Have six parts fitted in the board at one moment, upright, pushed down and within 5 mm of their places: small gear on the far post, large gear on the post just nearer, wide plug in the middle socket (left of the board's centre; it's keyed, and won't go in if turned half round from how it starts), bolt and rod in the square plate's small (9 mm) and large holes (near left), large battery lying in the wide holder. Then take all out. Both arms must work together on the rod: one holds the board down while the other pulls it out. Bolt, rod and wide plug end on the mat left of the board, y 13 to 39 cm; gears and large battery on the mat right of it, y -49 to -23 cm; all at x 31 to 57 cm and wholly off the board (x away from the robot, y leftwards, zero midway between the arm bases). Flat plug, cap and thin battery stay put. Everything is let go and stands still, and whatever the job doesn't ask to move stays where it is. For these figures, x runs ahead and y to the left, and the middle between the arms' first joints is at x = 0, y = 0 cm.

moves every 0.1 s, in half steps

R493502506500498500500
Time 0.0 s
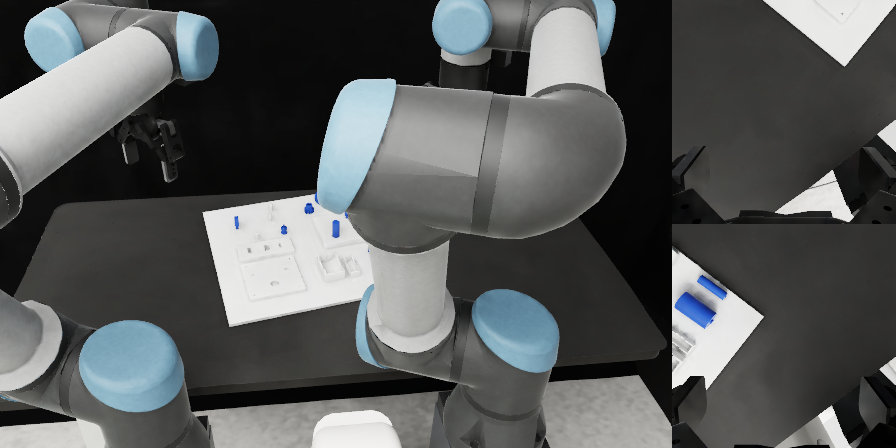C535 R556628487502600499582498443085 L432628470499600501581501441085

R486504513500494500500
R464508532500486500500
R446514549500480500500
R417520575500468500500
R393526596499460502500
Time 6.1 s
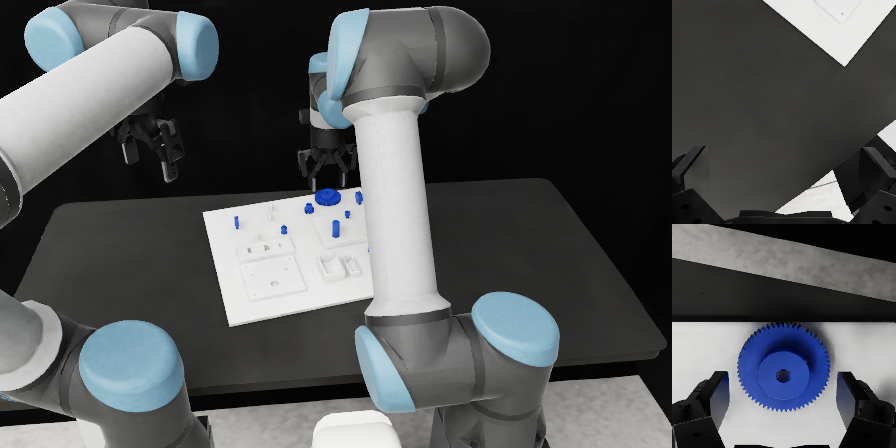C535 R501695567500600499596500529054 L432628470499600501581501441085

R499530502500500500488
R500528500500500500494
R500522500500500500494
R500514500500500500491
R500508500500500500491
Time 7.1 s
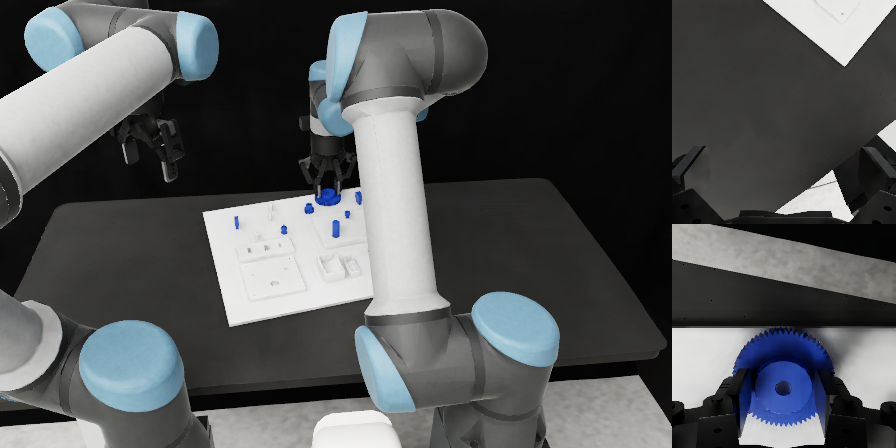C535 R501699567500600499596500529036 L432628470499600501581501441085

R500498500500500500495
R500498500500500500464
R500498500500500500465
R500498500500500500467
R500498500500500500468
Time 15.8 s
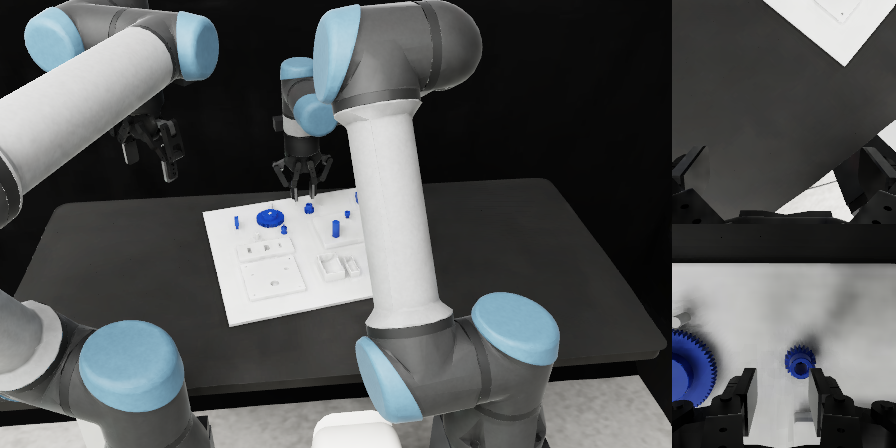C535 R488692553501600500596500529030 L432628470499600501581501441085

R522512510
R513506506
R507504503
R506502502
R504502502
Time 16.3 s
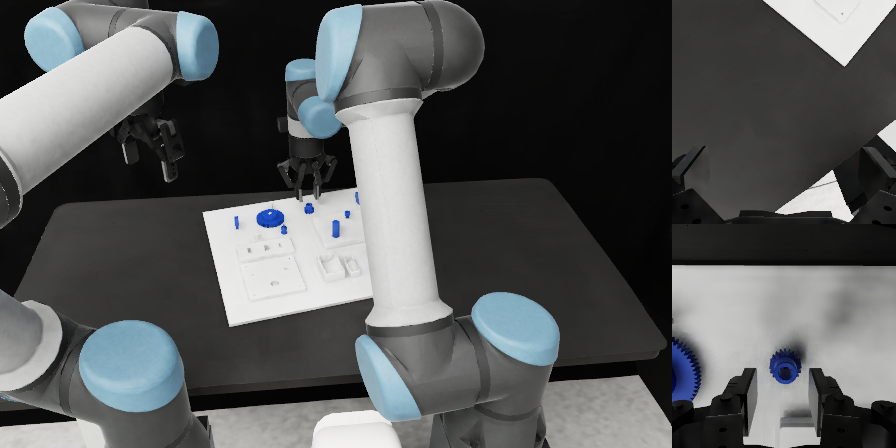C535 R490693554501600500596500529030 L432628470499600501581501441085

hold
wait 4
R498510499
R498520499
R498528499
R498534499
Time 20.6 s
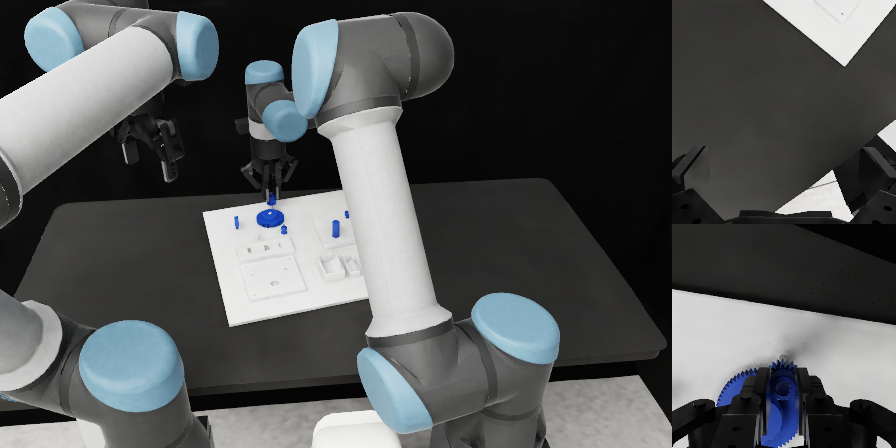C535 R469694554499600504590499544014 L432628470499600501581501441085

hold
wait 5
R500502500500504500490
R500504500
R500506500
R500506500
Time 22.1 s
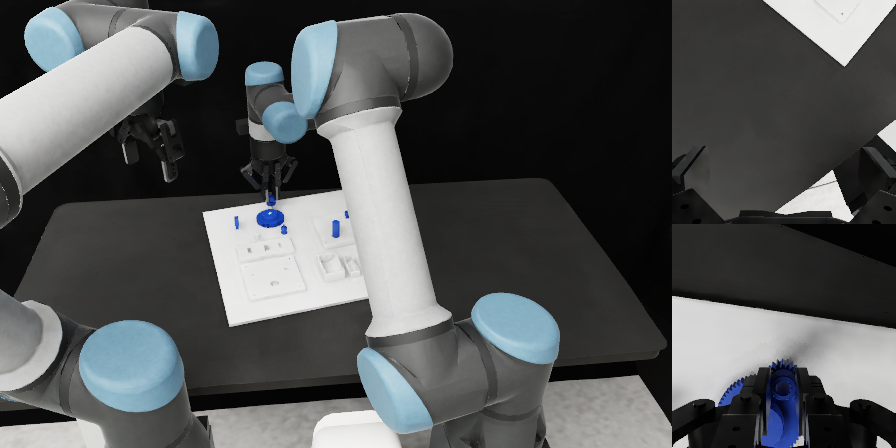C535 R469695555499600504590499543014 L432628470499600501581501441085

R499508502
R500506500
hold
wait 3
R500502500494500498490
R499506502489500495490
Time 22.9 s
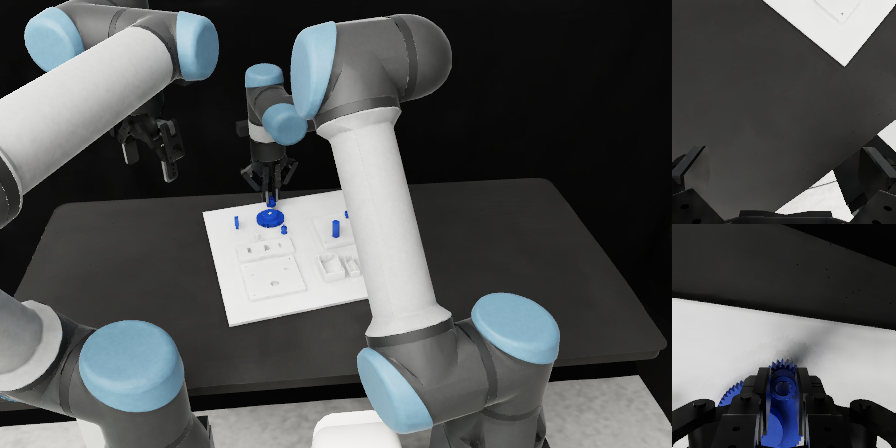C535 R469696555499600504590499543014 L432628470499600501581501441085

R499508502491500496490
R499508502493500497490
R499510502
R499512502
R500514500
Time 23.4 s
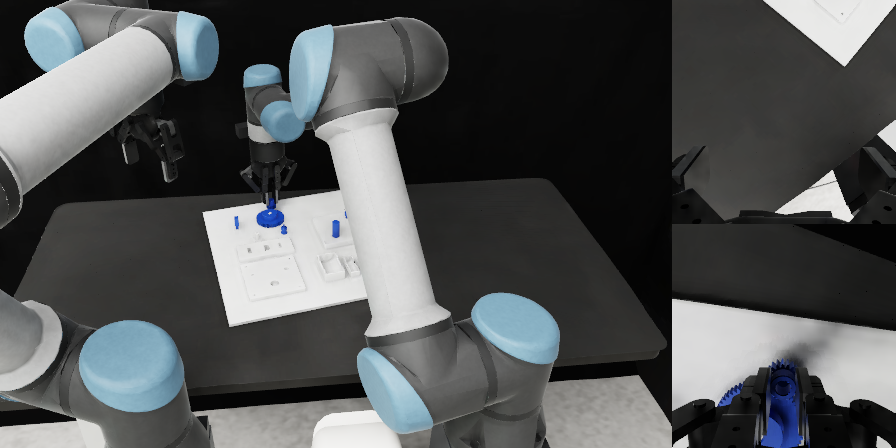C535 R469697555500600500590500543014 L432628470499600501581501441085

R500514500
R500512500
R500510500
R500508500
R500506500
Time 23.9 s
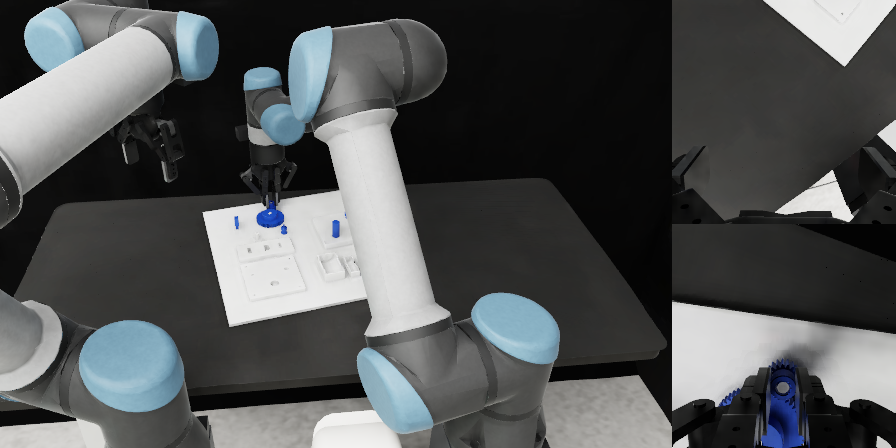C535 R468699555500600500590500543014 L432628470499600501581501441085

R500506500
hold
hold
hold
R501502498500498500516
R501502498500498500516
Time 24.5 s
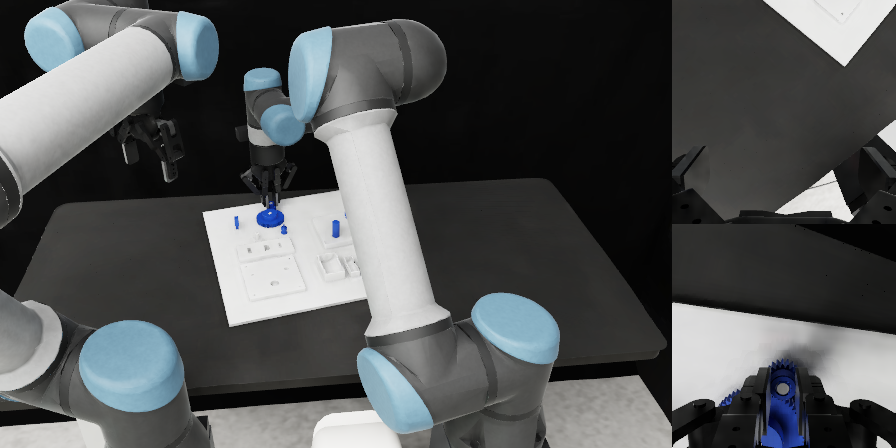C535 R468699555500600500590500543014 L432628470499600501581501441085

R501502498500498500516
R501502498500500500516
R501502498498500499512
hold
hold
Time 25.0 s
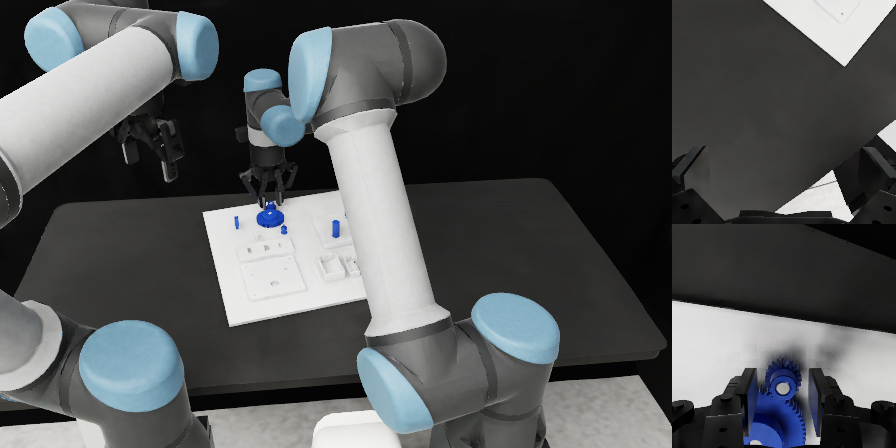C535 R469699555500600500590500543030 L432628470499600501581501441085

hold
hold
hold
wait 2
R499490502
R499482502
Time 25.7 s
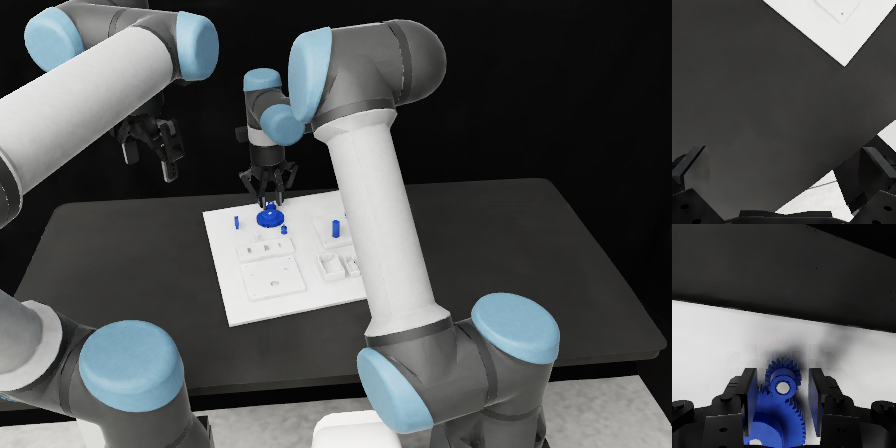C535 R469699555501600499590500543030 L432628470499600501581501441085

R499462502
R499444502
R514438504
R528436506
R562448512502502501500
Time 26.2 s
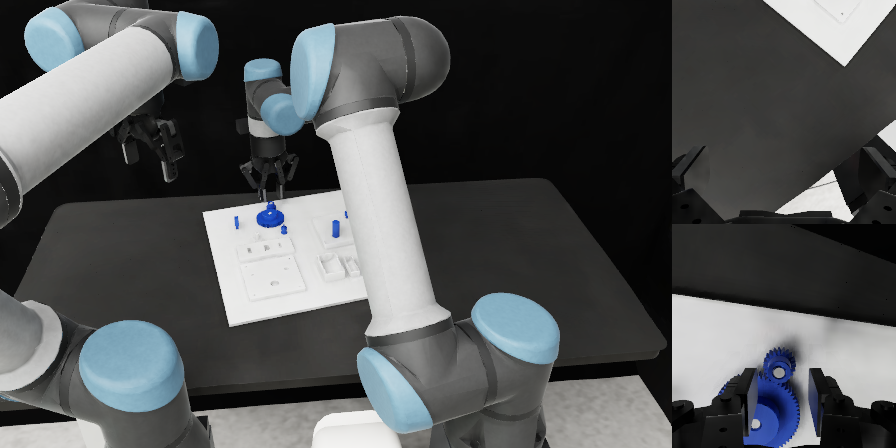C535 R470693555501600499590500543030 L432628470499600501581501441085

R593458516
R632472522502504501500
R662480524
R682486528502506501500
R692488529502506501500
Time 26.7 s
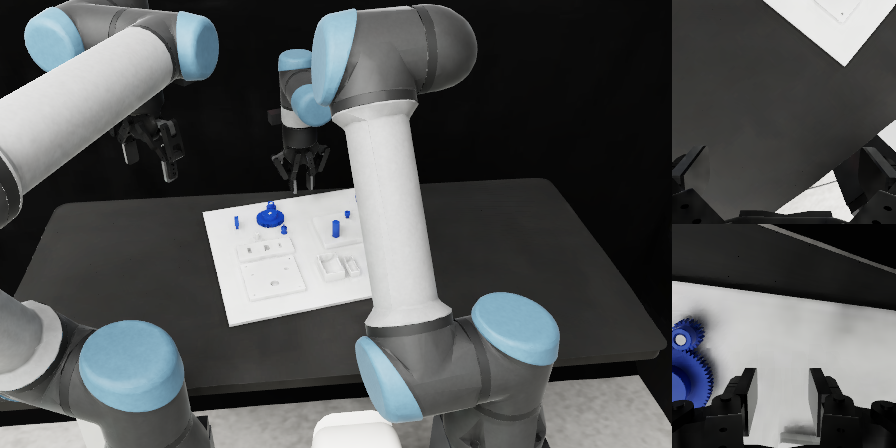C535 R489690559501600499591500541030 L432628470499600501581501441085

R684492527502506501500
R672494524502506501500
R645500521
R623506518
R588510512
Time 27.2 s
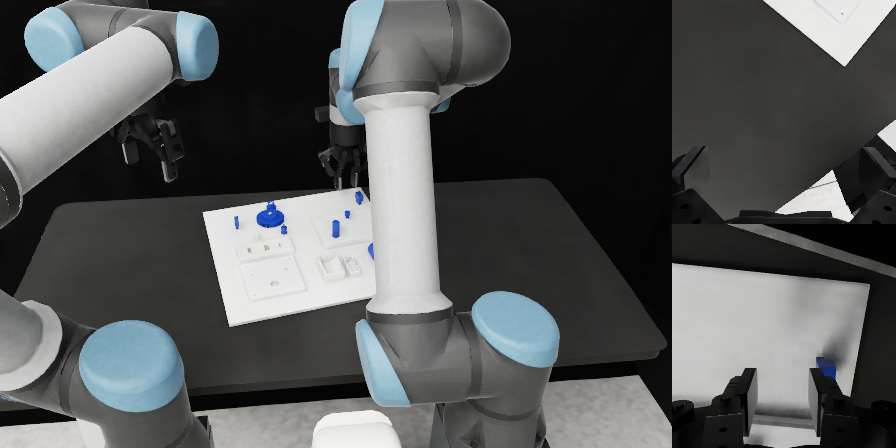C535 R513691562501600499592500539030 L432628470499600501581501441085

R560514508
R535508504
R519504502
R511502500
R504500500
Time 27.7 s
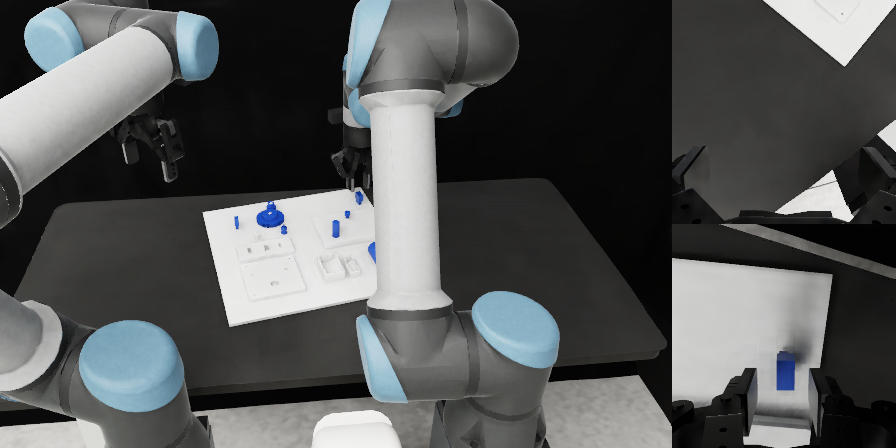C535 R519692563500600499592500538030 L432628470499600501581501441085

hold
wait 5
R500510500
R500524500
R500536500
R500546500
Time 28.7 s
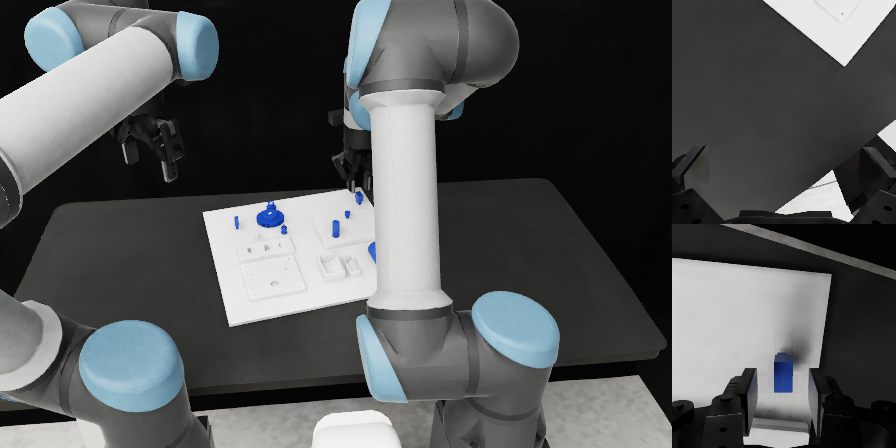C535 R519694563500600500592500539030 L432628470499600501581501441085

R501542498500502500491
R501536498498502499491
R501528498498502499488
R501520498
R501516498498500499491
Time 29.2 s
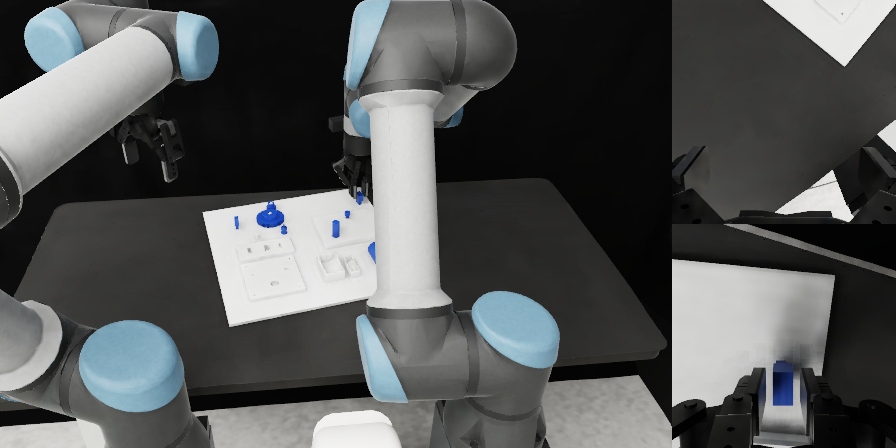C535 R519697564500600500592500538020 L432628470499600501581501441085

R501512498498500499494
R501510498498500499494
R501510498498500499495
R501506498500500500495
hold
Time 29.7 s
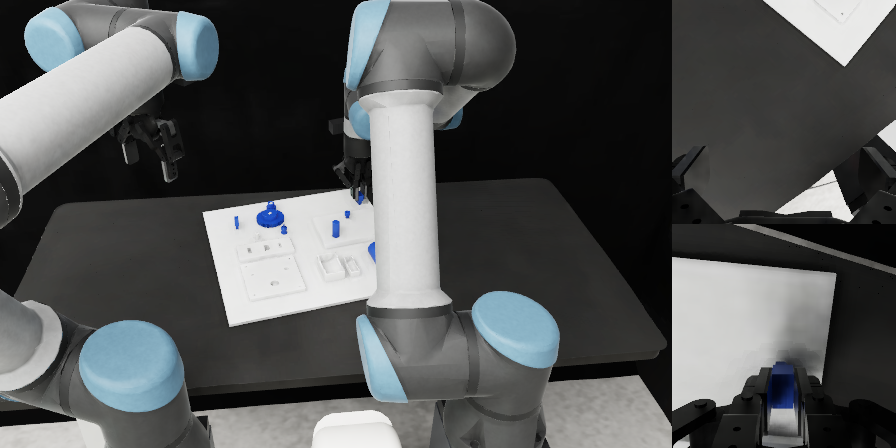C535 R520699563501600500592499538013 L432628470499600501581501441085

R500500500500500500486
R500498500500500500487
R500498500499500502488
R500498500499500502489
R500498500499500502489
hold
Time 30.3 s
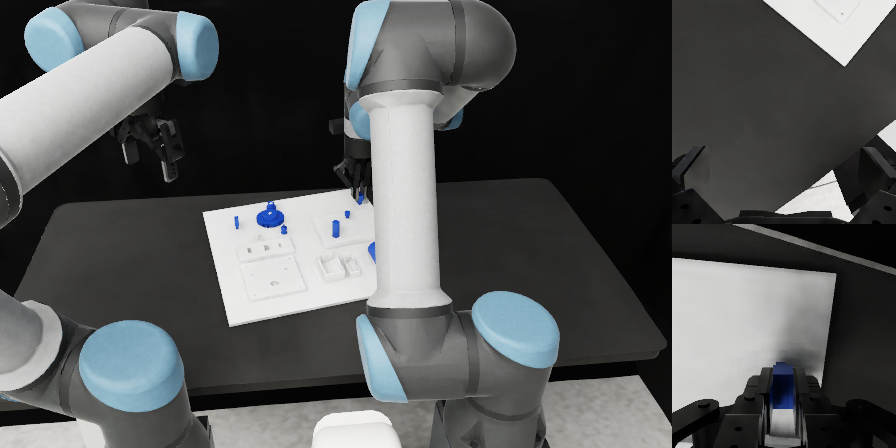C535 R520699563500600500592500538011 L432628470499600501581501441085

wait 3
R500488500
R500478500
R497456497
R495434496
R473424477
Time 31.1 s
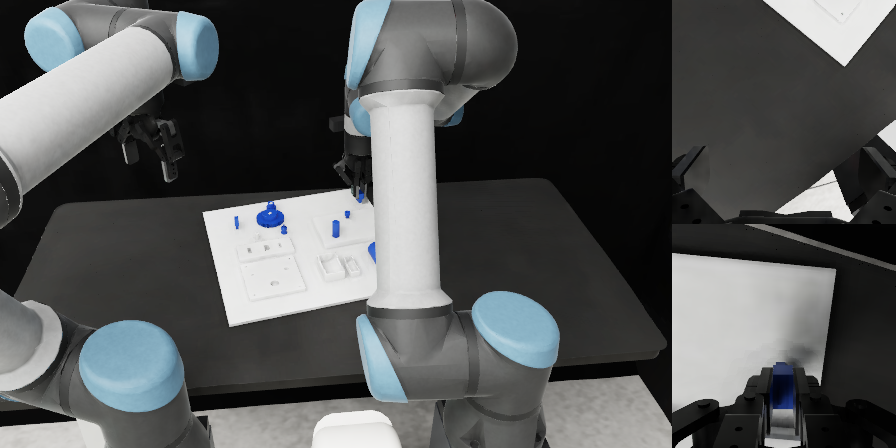C535 R520697563500600499592500538011 L432628470499600501581501441085

R452424460500502500490
R418438428500504500490
R391454400500506500490
R366470377498508499490
R351478361498508499490
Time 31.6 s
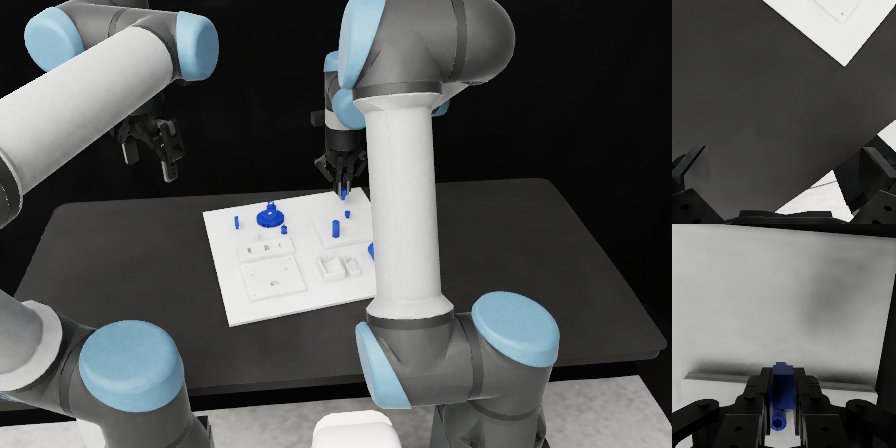C535 R507689551500600498593500536011 L432628470499600501581501441085

R343484354498510499490
R339486348498510499490
R344488352498508499490
R350488357498508499490
R369498376500506500490
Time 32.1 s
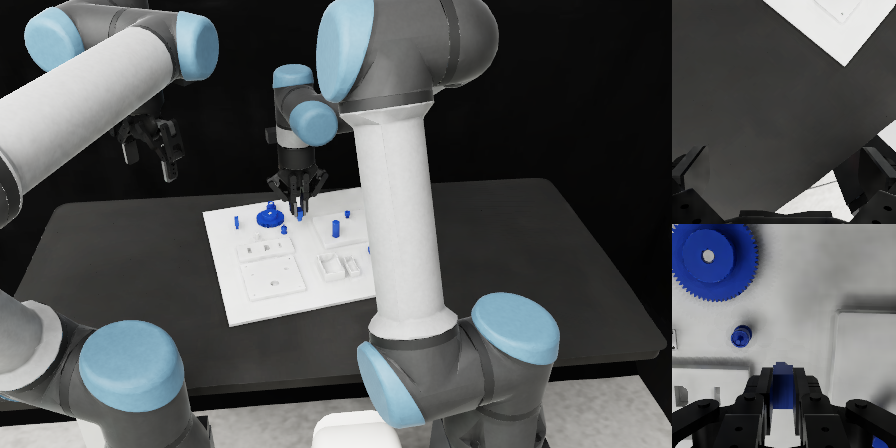C535 R484689530501600496595500532011 L432628470499600501581501441085

R386508392500506500490
R412526416
R433540438
R457542459
R472540475
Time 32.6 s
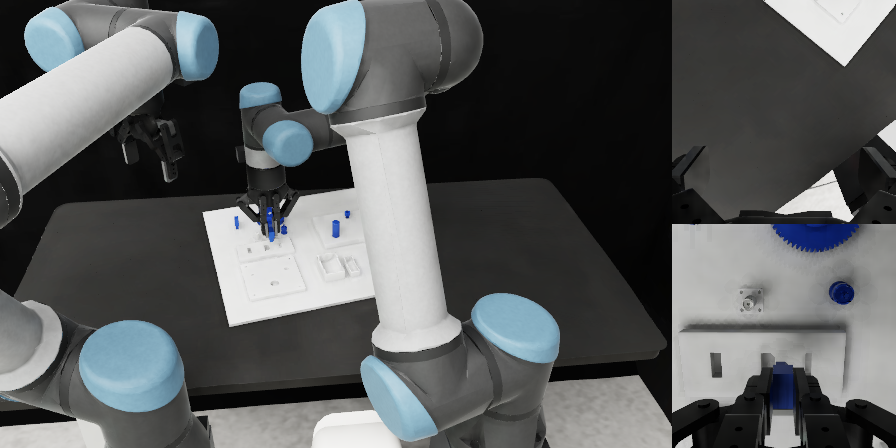C535 R472693518501600496596500530011 L432628470499600501581501441085

R484528487
R491518492
R495508496
R496504498
hold
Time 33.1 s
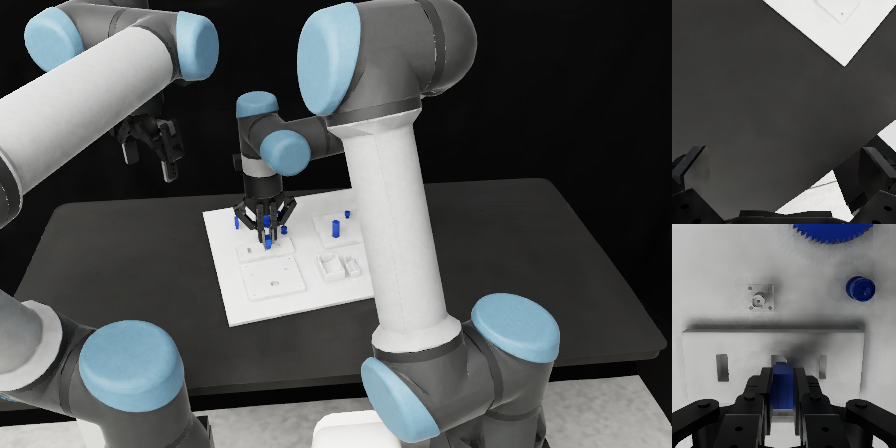C535 R470696516501600496596500529011 L432628470499600501581501441085

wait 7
R500500500
R500502500
R500504500
R500506500
R500508500
R500508500
R500508500
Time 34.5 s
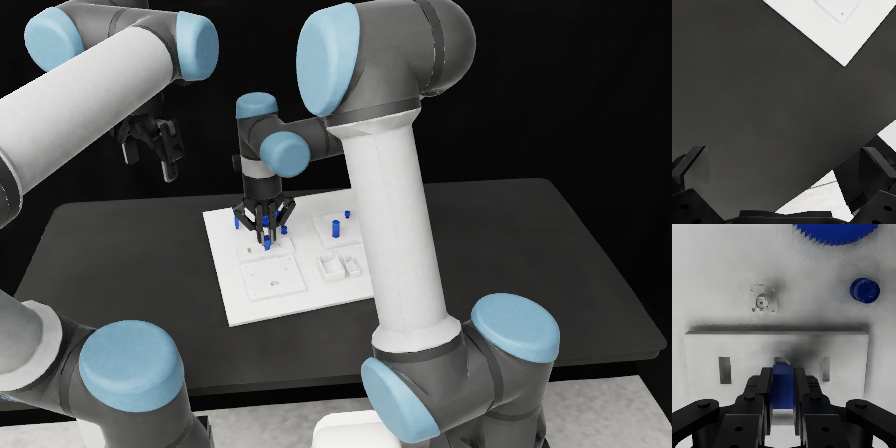C535 R470697516501600496596500529011 L432628470499600501581501441085

R499508502
R499508502
R499508502
R499510502
R500510500
R500508500
R500506500
hold
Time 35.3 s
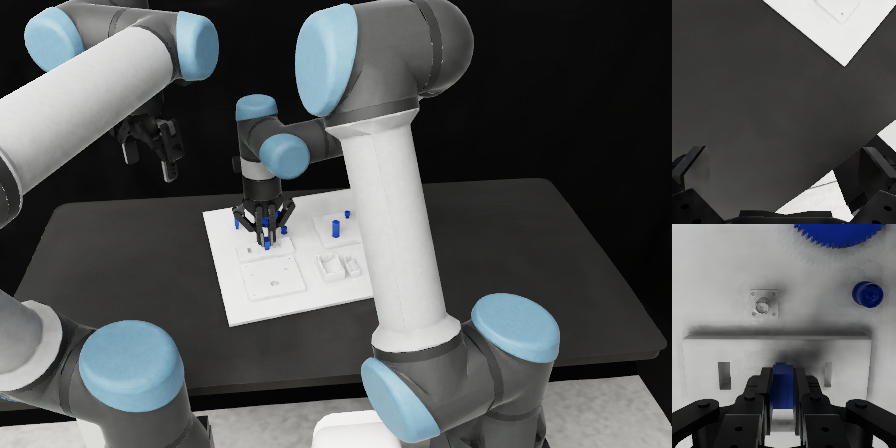C535 R470698517501600496596500529011 L432628470499600501581501441085

hold
hold
hold
R500502500504500500490
R501504498508500501490
R501506498508500501490
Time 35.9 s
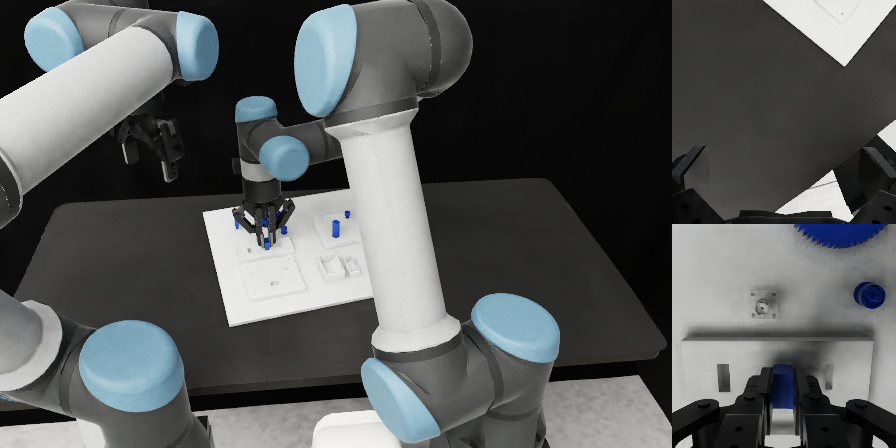C535 R470698517501600497596500529011 L432628470499600501581501441085

R501506498507500503490
hold
R500502500
hold
hold
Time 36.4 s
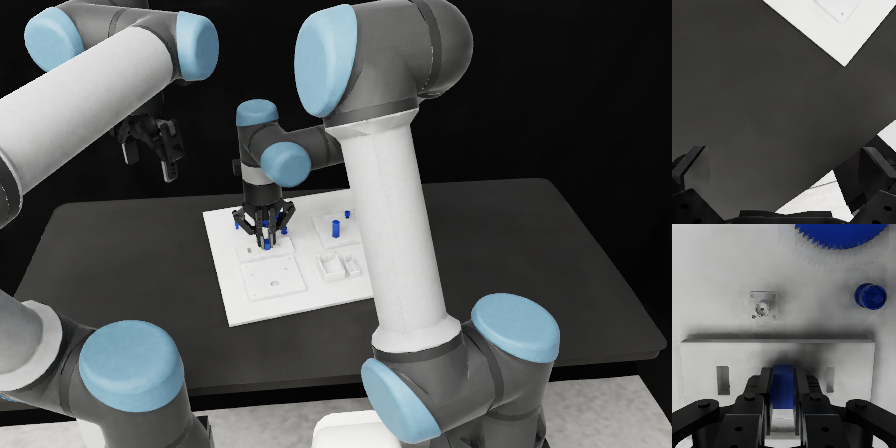C535 R469699517500600500596500529011 L432628470499600501581501441085

hold
hold
R501502498500500500517
R501502498500500500517
R501500498500500500517
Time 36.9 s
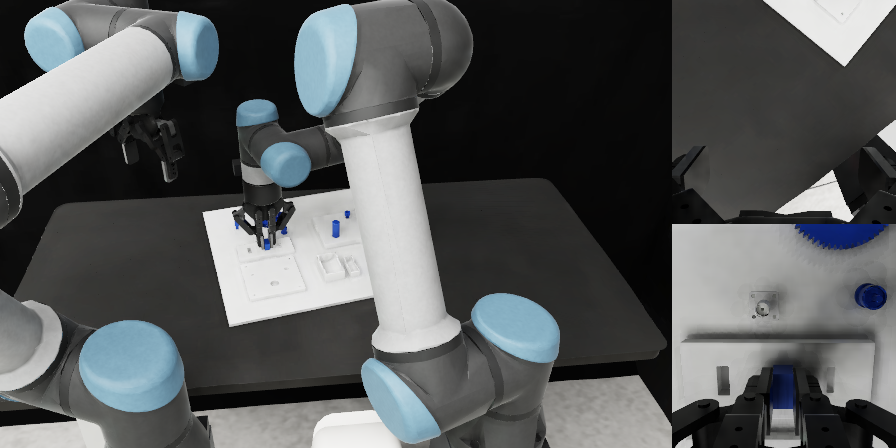C535 R469699517500600500596500529013 L432628470499600501581501441085

R501502498500500500517
R501500498500500500512
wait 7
R501490503
R501480503
R501460503
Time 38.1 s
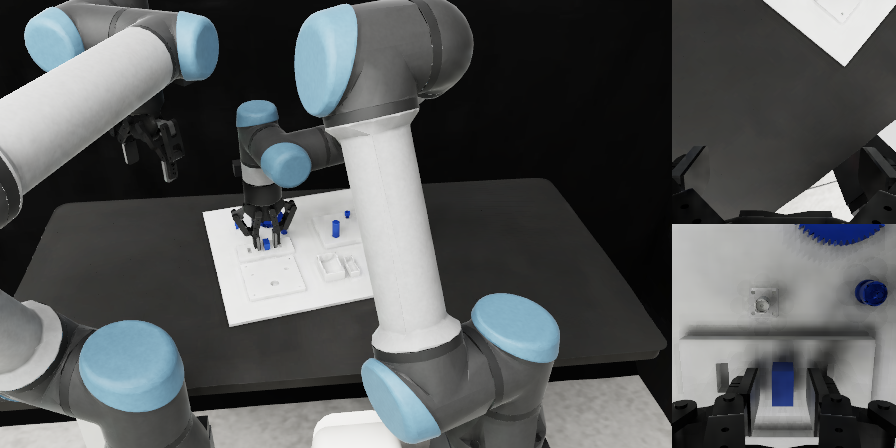C535 R470699516500600500596500529028 L432628470499600501581501441085

R499440502
R509426508
R518420514
R548430534
R575442552
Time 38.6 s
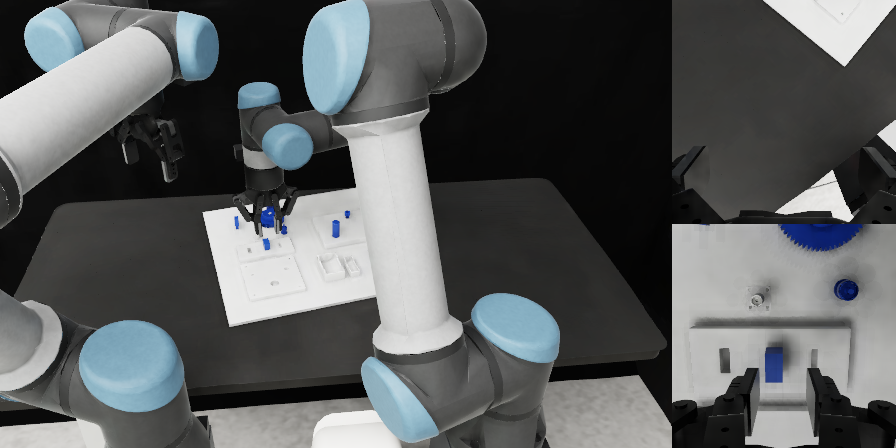C535 R472690518500600500596500529028 L432628470499600501581501441085

R612460574
R641474592
R659484601
R670490606
R661496600
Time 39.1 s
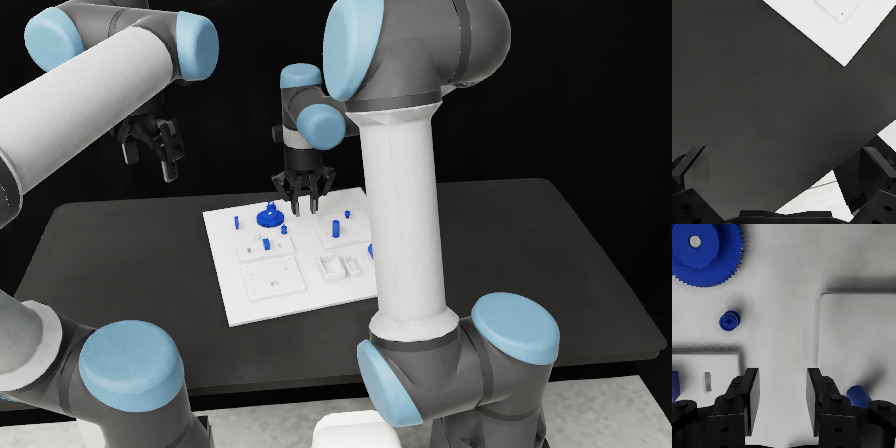C535 R492686531500600500596500529028 L432628470499600501581501441085

R652500592
R626514576
R604528562
R571534544
R546536531
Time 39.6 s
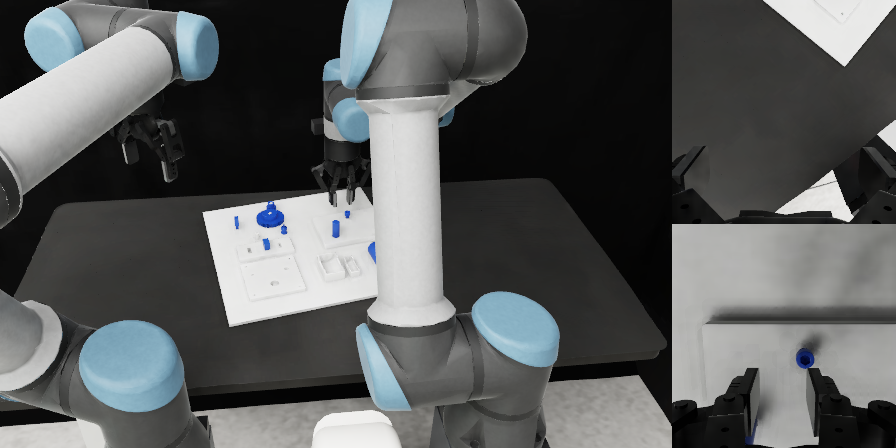C535 R509688541500600500596500529028 L432628470499600501581501441085

R527526518
R515518511
R508512506
R504508502
R502506501
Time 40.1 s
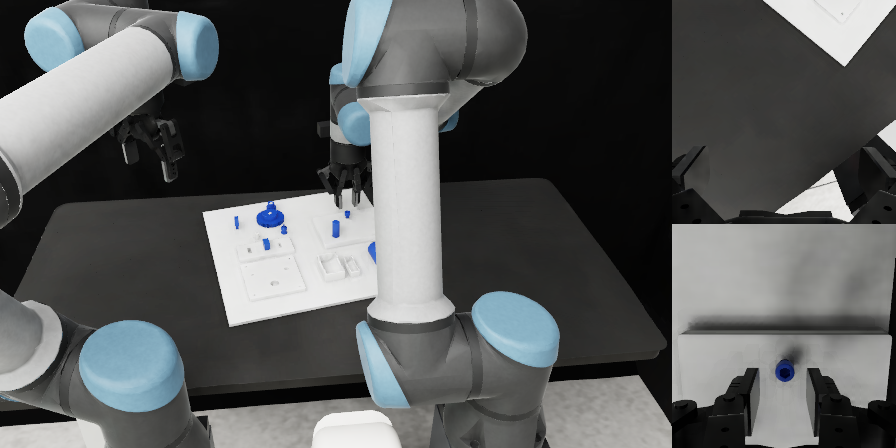C535 R512691543500600500596500529028 L432628470499600501581501441085

R502504501
hold
hold
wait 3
R500510500
R500524500
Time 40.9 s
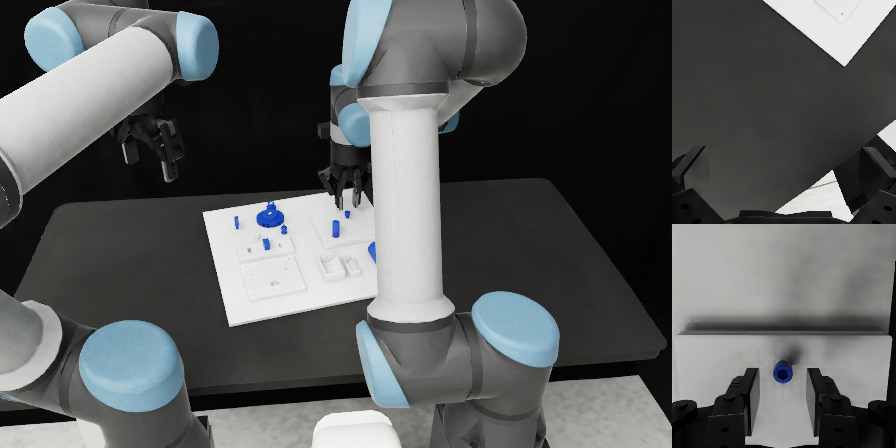C535 R512692543500600500596500529028 L432628470499600501581501441085

R500534500
R500540500
R500536500500500500494
R500528500500500500494
R500518500500500500491
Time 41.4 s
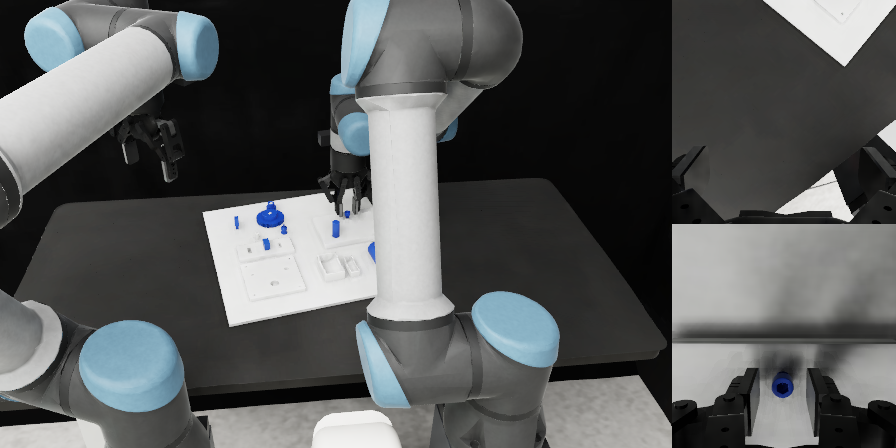C535 R512697543500600500596500529026 L432628470499600501581501441085

R501510498500500500491
R501506498500500500492
R501502498500500500494
R501502498500500500494
R500500500500500500495
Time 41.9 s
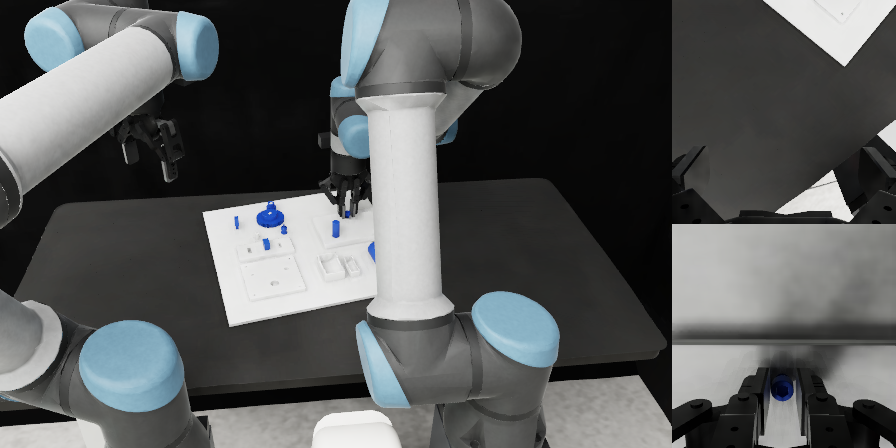C535 R512698543500600500596500529016 L432628470499600501581501441085

R498500499500500500495
hold
R500498500500500500485
R500498500500500500486
R500498500500500500488
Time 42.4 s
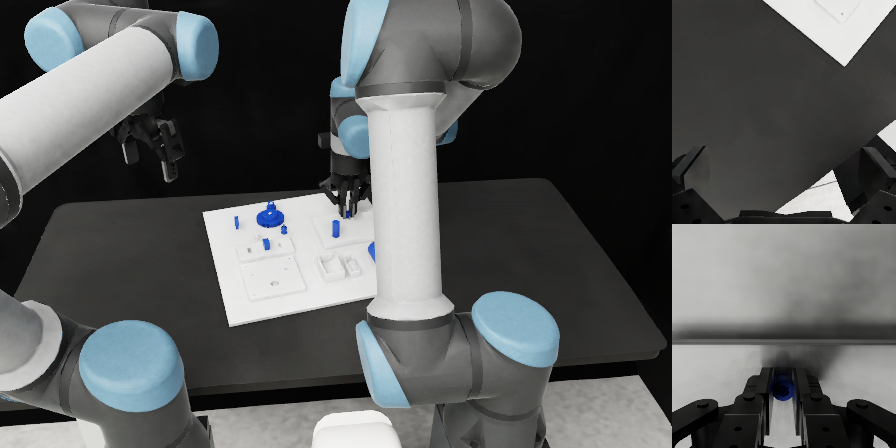C535 R512698543500600500596500529012 L432628470499600501581501441085

R500498500500500500488
R500498500500500500488
hold
R499488502
R498480504
R498464504
R498450506
R499438502
R498430499
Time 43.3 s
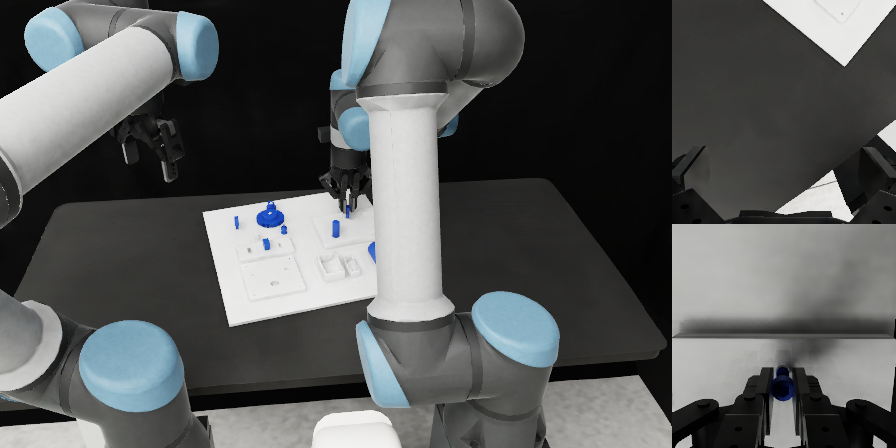C535 R512693543500600499596500529011 L432628470499600501581501441085

R487422484
R475416467
R449430432498500499490
R425444400
R403464367496500498490
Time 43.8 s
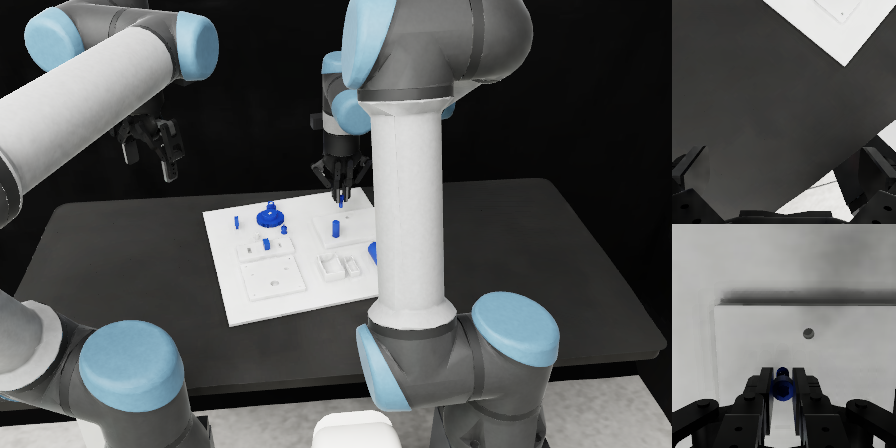C535 R507683536500600499596500530011 L432628470499600501581501441085

R387478342495500496490
R381486331
R380492328495500496490
R393502345
R404514360
